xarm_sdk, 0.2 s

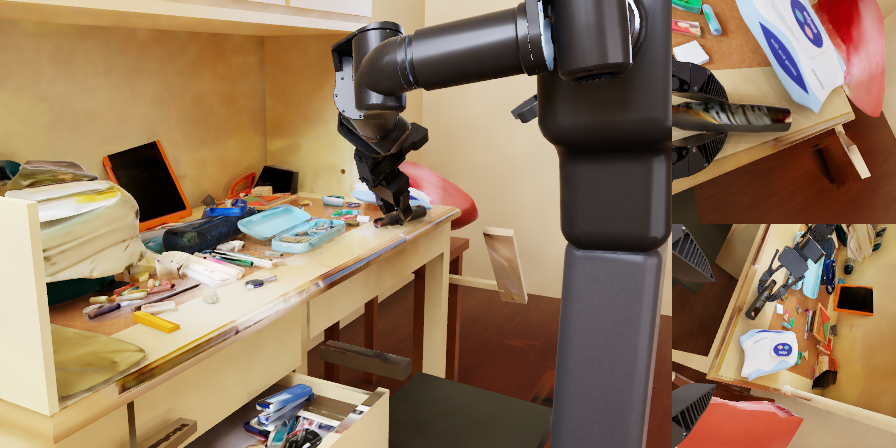R 264 -440 402, 76 31 -57, 38 -92 0, 94. L 456 -232 199, 10 -66 -75, -92 23 -32, 31. Camera -146 1137 528, 47 -85 -23, -88 -48 0
right.set_servo_cartesian([264.0, -440.0, 402.0, -179.7, -54.9, 22.2])
right.set_gripper_position(850)
left.set_servo_cartesian([456.1, -232.3, 199.2, -156.6, -35.5, -118.3])
left.set_gripper_position(284)

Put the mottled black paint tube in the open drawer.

left.set_servo_cartesian([456.2, -228.5, 210.4, -156.5, -35.4, -118.2])
left.set_gripper_position(0)
